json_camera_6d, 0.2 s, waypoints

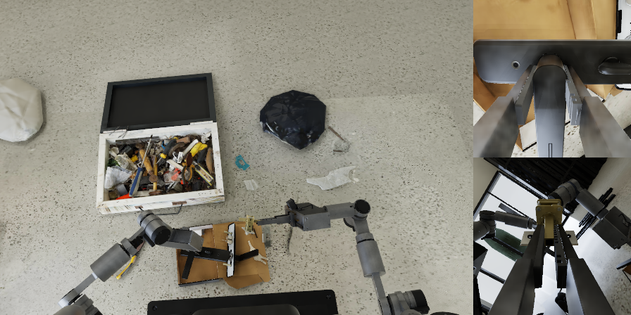R 70 183 1100, -98 11 -18, -19 -6 98, 7. L -146 328 1359, 37 49 79, 90 2 -43, 22. Camera 1428, -1 -46 -89
{"right": {"position": [0.070, 0.183, 1.100], "rotation": [-0.095, -0.993, -0.075, -0.186, -0.057, 0.981], "gripper": 0.007}, "left": {"position": [-0.146, 0.328, 1.359], "rotation": [0.224, -0.869, 0.441, 0.904, 0.015, -0.428], "gripper": 0.022}}

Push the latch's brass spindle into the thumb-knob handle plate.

{"right": {"position": [0.070, 0.183, 1.100], "rotation": [-0.095, -0.993, -0.076, -0.186, -0.057, 0.981], "gripper": 0.000}, "left": {"position": [-0.146, 0.323, 1.348], "rotation": [0.220, -0.869, 0.442, 0.905, 0.013, -0.425], "gripper": 0.000}}
